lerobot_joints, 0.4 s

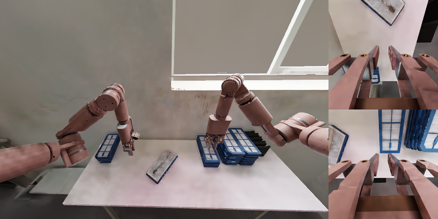R joints -26 74 68 -85 51 132 50, 443 -233 170, 0 0 -100, -2 -100 0, 20. L joints -148 -94 133 -97 -52 125 7, 427 180 162, 0 0 -100, -100 2 0, 21. Torso joints 81. Base. Camera 54 0 645, 85 2 -53, 1 -100 -2
{"right_j1.pos": -25.9, "right_j2.pos": 73.7, "right_j3.pos": 68.5, "right_j4.pos": -84.5, "right_j5.pos": 51.3, "right_j6.pos": 132.0, "right_j7.pos": 50.4, "right_grip.pos": 25, "left_j1.pos": -147.7, "left_j2.pos": -94.2, "left_j3.pos": 133.5, "left_j4.pos": -96.7, "left_j5.pos": -51.9, "left_j6.pos": 125.4, "left_j7.pos": 6.6, "left_grip.pos": 26, "t1.pos": 80.9, "forward.pos": 0.0, "left.pos": 0.0, "turn_left.pos": 0.0}

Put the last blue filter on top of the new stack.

{"done": true}
